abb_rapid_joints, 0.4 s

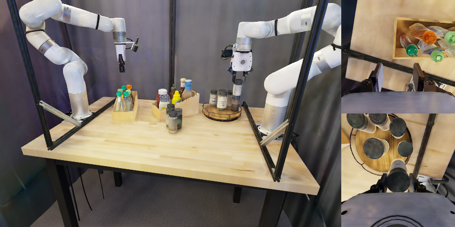R joints -30 -53 -10 25 -9 76 46, 154 -371 233, 1 0 -100, 18 -98 0, 43. L joints 17 -42 24 36 16 75 14, 214 345 257, 0 0 -100, -95 -31 0, 49. Camera -1010 -186 502, 91 16 -39, 17 -98 0
T_ROB_R: MoveAbsJ [-29.7,-53.1,-9.8,24.7,-9.4,76.5,46.4], vmax, fine, tool0;
T_ROB_R: g_MoveTo 42.7;
T_ROB_L: MoveAbsJ [16.6,-41.9,24.0,36.1,15.6,74.8,14.4], vmax, fine, tool0;
T_ROB_L: g_MoveTo 48.9;

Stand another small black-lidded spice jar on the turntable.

T_ROB_R: MoveAbsJ [-31.1,-49.8,-11.8,13.0,-11.8,62.4,46.5], vmax, fine, tool0;
T_ROB_R: g_MoveTo 0.0;
T_ROB_L: g_MoveTo 49.2;
